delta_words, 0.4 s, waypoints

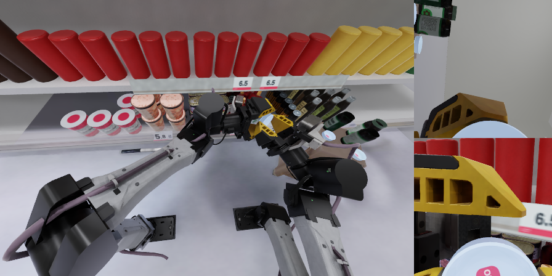R 188 268 207, -52 -19 83, 85 -1 53, 46. L 186 270 219, 99 -5 14, -7 -99 15, 69. Camera 572, 3 87 48, 100 -4 0

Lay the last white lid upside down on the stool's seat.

R right 11 down 4 near 17 tipaway 0 close 12 L right 0 open 1
